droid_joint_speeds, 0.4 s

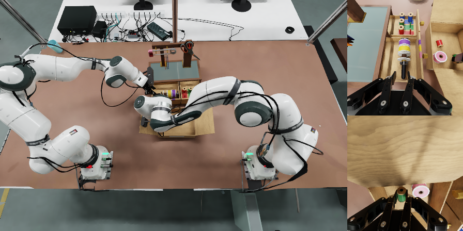R joints 48 49 32 -83 -28 106 2, 206 71 48, -2 -31 -95, 100 -9 1, 27. L joints 43 54 -73 -132 60 150 16, 442 158 101, 3 -45 -89, -100 -7 0, 38. Camera -110 8 1027, 37 1 -93, 0 -100 -1

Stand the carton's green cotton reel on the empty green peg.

[-0.75, -0.78, 0.39, -1.00, 0.24, 0.87, -0.54, 1.00, 0.00, 0.00, 0.00, 0.00, 0.00, 0.00, 0.00, 0.57]
